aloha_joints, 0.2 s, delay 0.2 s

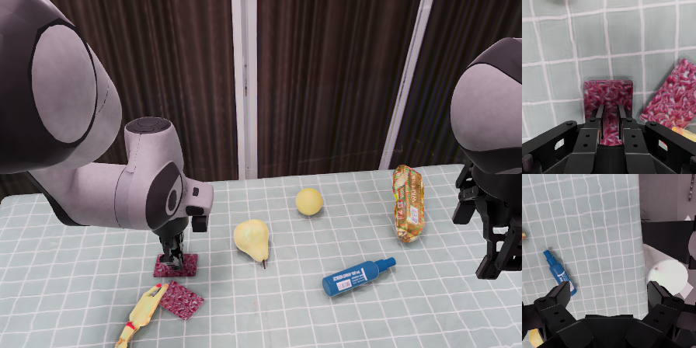R joints 0 -41 0 -155 1 113 46, 324 -248 294, -1 2 -100, -100 3 1, 85. L joints -2 22 -3 -134 2 155 38, 510 200 26, -1 -1 -100, -100 0 1, 14. Camera -32 27 718, 76 0 -65, 0 -100 0
[-0.031, 0.380, -0.060, -2.335, 0.038, 2.705, 0.664, 0.17, -0.001, -0.722, -0.008, -2.700, 0.019, 1.970, 0.802, 1.00]

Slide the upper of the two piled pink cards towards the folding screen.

[-0.052, 0.395, -0.038, -2.327, 0.042, 2.720, 0.647, 0.16, -0.001, -0.722, -0.008, -2.700, 0.019, 1.970, 0.802, 1.00]
